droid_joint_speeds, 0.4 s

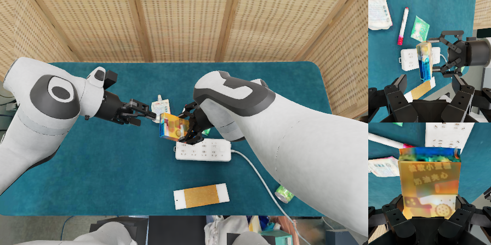R joints 21 1 0 -144 68 134 6, 399 25 160, -9 68 -73, -99 -11 1, 77. L joints 2 -24 1 -153 -49 117 -15, 381 132 270, 3 -69 -73, 2 -73 69, 72. Camera 146 -6 854, 37 3 -93, 7 -100 0

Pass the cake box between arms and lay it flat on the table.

[0.00, 0.00, 0.00, 0.00, 0.01, 0.00, -0.01, 0.57, -0.17, 0.23, -0.13, -0.03, -0.31, 0.29, 0.15, 0.15]
